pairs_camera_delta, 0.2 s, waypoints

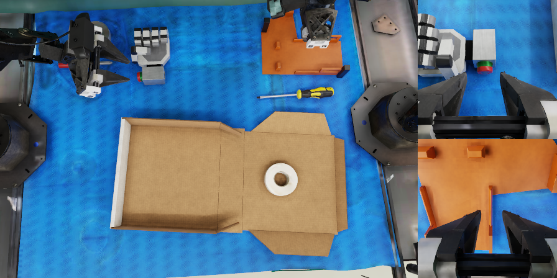R 242 -261 798, 2 21 98, 1 -98 21, 25. L -201 -163 760, 77 10 63, 4 98 -20, 36. Camera 771, 0 -21 -98

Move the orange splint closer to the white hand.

R: position x=+3 y=+6 z=+13 rotation rx=-0.6 ry=+0.1 rz=+0.1 grip=-1 | L: position x=+0 y=+0 z=+0 rotation rx=+0.0 ry=+0.1 rz=+0.0 grip=-1
